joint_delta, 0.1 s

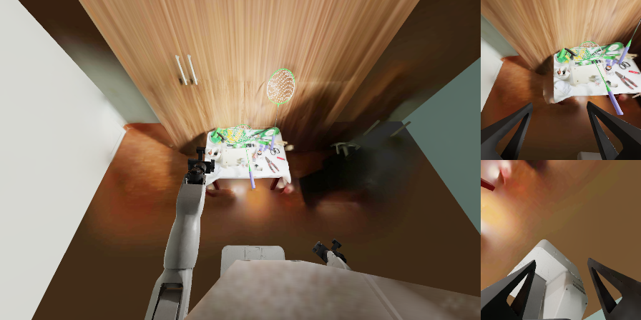R joints 26 -6 -13 66 -42 -29 -17, 143 -407 103, 12 -13 -98, -70 -71 1, 89. L joints -7 9 0 -97 0 41 -1, 585 291 470, 76 9 -64, -1 -99 -15, 89. Torso joints -100. Base. Camera 163 62 1207, 50 3 -86, 1 -100 -3

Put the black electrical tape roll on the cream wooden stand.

B510499508
